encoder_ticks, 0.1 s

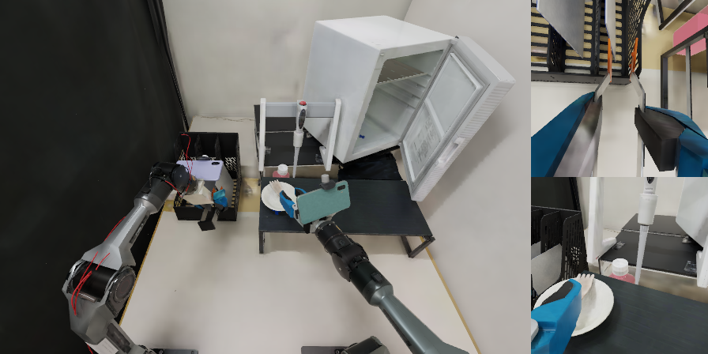R joints 20 63 -41 -5 -5 144, 405 -125 276, 91 34 -23, 34 -94 -2, 35. L joints -14 101 -97 -5 63 119, 434 138 186, 44 -23 -87, -1 -97 26, 49. Camera -98 -31 885, 69 -2 -72, -1 -100 2
2280,2766,1581,1987,1990,3684,35,1888,3196,940,1990,2760,3404,49

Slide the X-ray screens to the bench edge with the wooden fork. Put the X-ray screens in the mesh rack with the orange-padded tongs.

2280,2754,1582,1979,2003,3692,36,1841,3115,983,2047,2798,3334,47
